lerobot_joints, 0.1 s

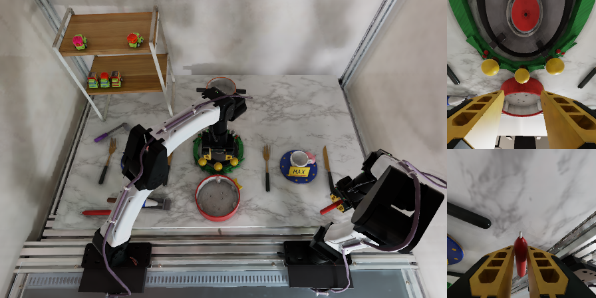R joints -36 85 42 -56 -5 26, 152 -402 33, -8 16 -98, -90 -44 0, 15. L joints -42 134 124 -86 6 -41, 297 -2 98, -16 -1 -99, -3 -100 1, 49. Camera -109 -6 850, 50 -1 -86, -1 -100 1
{"right_j1.pos": -35.7, "right_j2.pos": 85.1, "right_j3.pos": 42.2, "right_j4.pos": -56.0, "right_j5.pos": -4.6, "right_j6.pos": 26.2, "right_grip.pos": 17, "left_j1.pos": -42.2, "left_j2.pos": 133.9, "left_j3.pos": 123.7, "left_j4.pos": -86.4, "left_j5.pos": 6.2, "left_j6.pos": -40.8, "left_grip.pos": 53}

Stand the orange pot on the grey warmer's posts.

{"right_j1.pos": -35.6, "right_j2.pos": 84.7, "right_j3.pos": 43.1, "right_j4.pos": -57.1, "right_j5.pos": -4.5, "right_j6.pos": 25.9, "right_grip.pos": 10, "left_j1.pos": -42.2, "left_j2.pos": 133.9, "left_j3.pos": 123.7, "left_j4.pos": -86.4, "left_j5.pos": 6.2, "left_j6.pos": -40.8, "left_grip.pos": 54}
